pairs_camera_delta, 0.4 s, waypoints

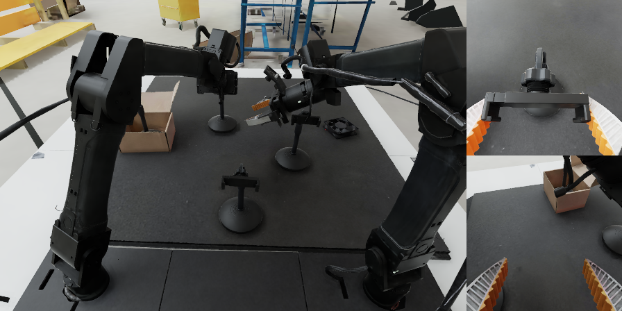R 55 -108 648, -83 26 49, 25 -61 75, 70. L -46 -220 813, 2 -8 100, 100 3 -1, 73. Camera 561, 0 -76 -65

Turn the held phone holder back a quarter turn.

R: position x=+0 y=+0 z=+0 grip=-1 | L: position x=-2 y=+6 z=+7 rotation rx=-0.6 ry=+1.3 rz=+0.8 grip=-15
